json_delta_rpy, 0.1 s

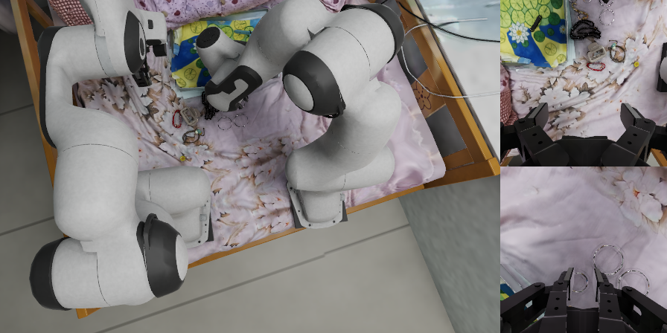R 300 -20 71, -21 -21 -96, -72 70 0, 24. L 335 220 339, -1 2 -100, -100 3 1, 85. Camera -102 9 1214, 15 -2 -99, -14 -99 0

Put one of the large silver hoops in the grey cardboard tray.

{"right": {"position": {"x": -5.4, "y": 3.0, "z": -2.0}, "rotation": {"roll": -0.2, "pitch": 0.2, "yaw": -0.4}}}
